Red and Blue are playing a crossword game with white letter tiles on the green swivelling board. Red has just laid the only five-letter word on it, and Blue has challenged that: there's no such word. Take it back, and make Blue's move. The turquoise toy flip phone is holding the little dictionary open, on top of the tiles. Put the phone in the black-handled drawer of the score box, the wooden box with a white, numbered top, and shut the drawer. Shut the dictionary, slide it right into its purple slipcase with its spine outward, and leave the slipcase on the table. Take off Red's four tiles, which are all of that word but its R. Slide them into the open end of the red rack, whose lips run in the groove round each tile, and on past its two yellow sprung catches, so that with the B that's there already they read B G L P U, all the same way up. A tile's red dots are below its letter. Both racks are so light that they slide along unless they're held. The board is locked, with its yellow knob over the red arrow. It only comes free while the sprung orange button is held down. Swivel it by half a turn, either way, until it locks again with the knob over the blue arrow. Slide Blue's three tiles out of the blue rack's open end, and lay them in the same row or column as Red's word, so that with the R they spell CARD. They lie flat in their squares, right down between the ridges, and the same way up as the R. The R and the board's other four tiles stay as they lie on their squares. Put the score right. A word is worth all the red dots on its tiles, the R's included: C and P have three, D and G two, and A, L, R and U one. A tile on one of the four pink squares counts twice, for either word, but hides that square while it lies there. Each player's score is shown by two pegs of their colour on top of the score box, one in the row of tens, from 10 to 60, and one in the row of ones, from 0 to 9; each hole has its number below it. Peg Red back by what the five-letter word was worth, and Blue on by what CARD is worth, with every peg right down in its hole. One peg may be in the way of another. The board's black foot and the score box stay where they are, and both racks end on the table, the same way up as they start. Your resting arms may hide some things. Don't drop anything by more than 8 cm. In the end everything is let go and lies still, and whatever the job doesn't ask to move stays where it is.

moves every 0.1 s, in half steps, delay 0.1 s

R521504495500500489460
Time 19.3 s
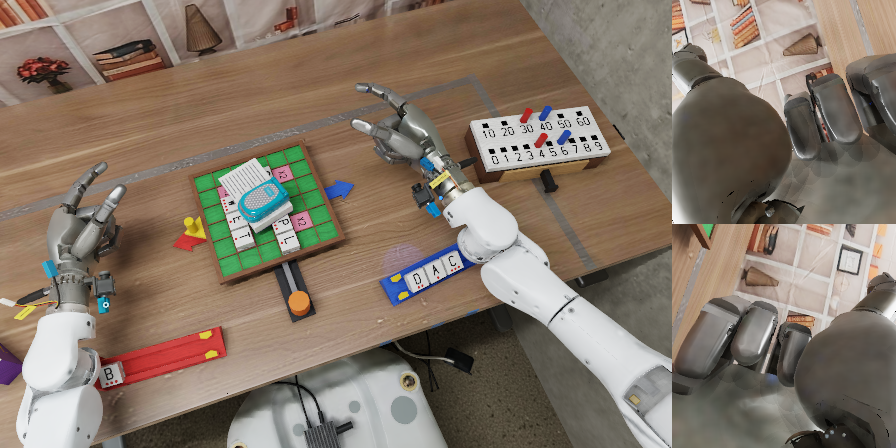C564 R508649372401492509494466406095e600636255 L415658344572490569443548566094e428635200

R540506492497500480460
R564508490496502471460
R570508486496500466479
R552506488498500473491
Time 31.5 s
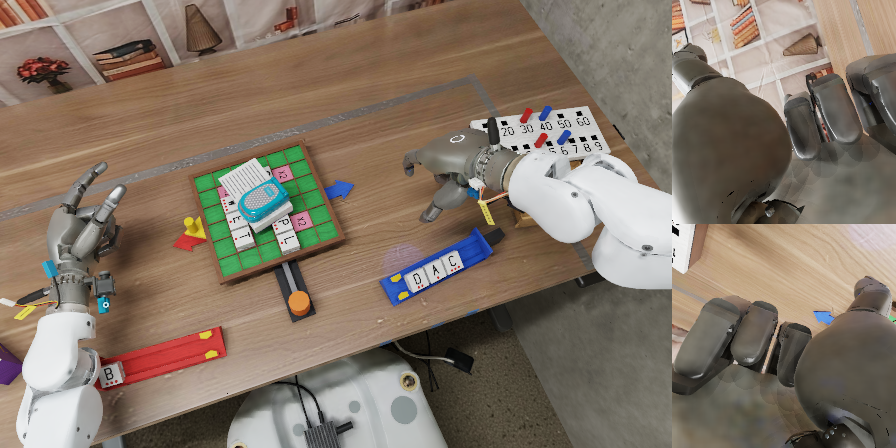C564 R535661342501600501521500402073e632587266 L415658344572490569443548566094e428635200

R429496500499488504500
R435496502499490502500
R431500505500488500500e455566523
R418500500499484502500e447566526
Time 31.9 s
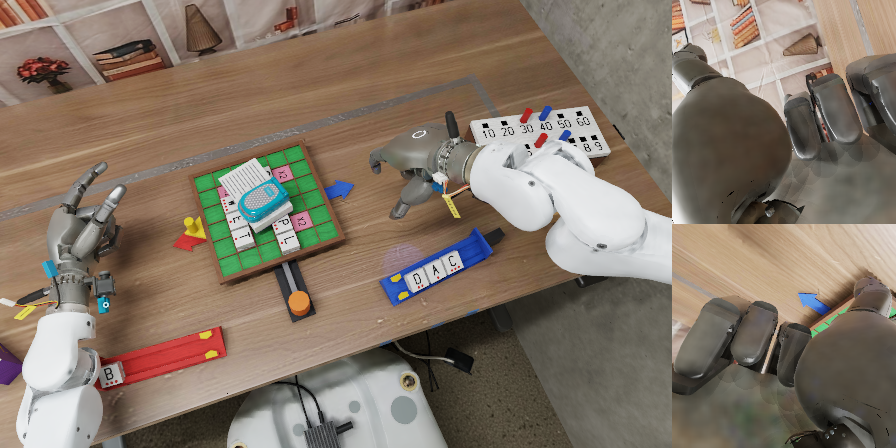C564 R521661343501600501529501404073e625600271 L415658344572490569443548566094e428635200

R440500500499488502500
R443498504499488502500
R434500504500488500500
R421500504500486500500
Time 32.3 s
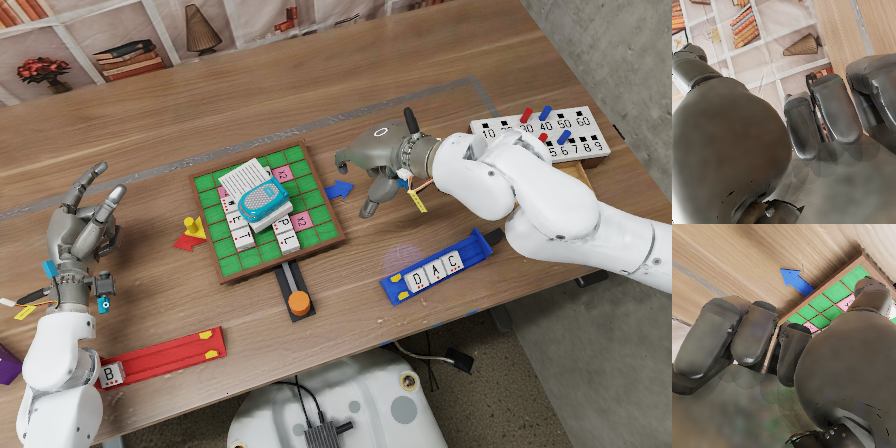C564 R509661344500600501537501407073e617609276 L415658344572490569443548566094e428635200

R442500501499488502500
R443500504499488502500
R436500505500488500500
R422500502498484499500
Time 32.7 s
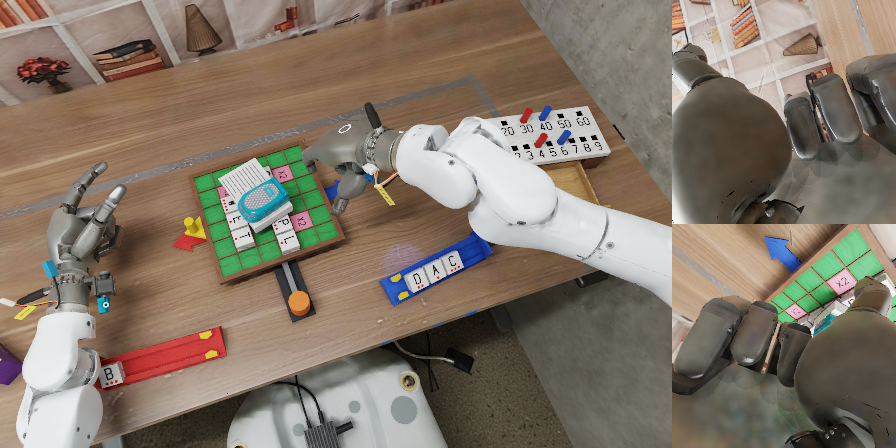C564 R497661344500600501545501411073e608613281 L415658344572490569443548566094e428635200

R444500502498488499500
R447500505500490500500
R445502504500488500500
R444502502500488500500
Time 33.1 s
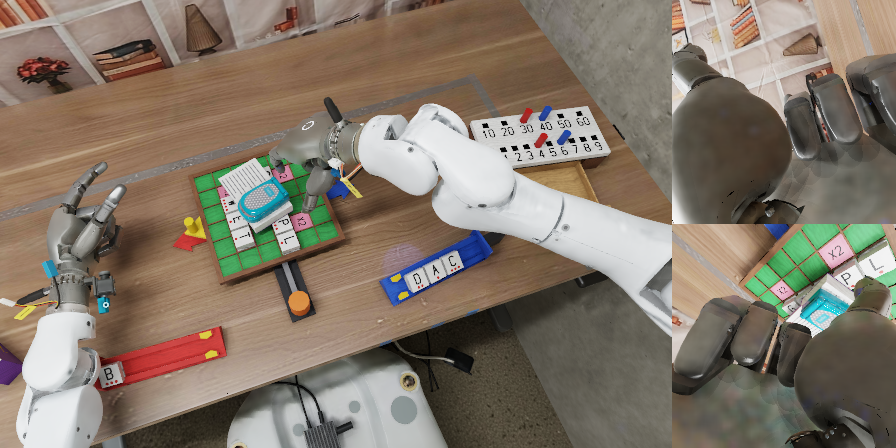C564 R484661345500600500552500415073e598615286 L415658344572490569443548566094e428635200

R455500504500492500500
R467500502500494500500
R476506501500492500500
R482512502501490498500
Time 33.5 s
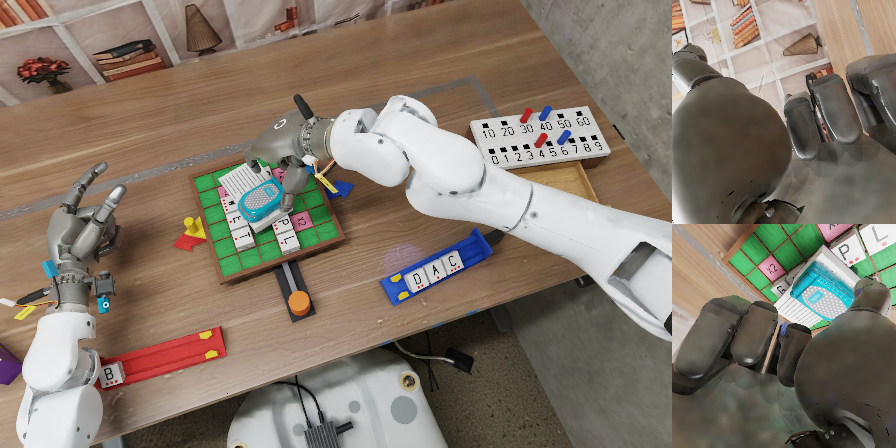C564 R476661346499600500557501418073e591616290 L415658344572490569443548566094e428635200

R485512501500492500500
R486510499500494500500
R486510499498494499500
R486510499500492500500
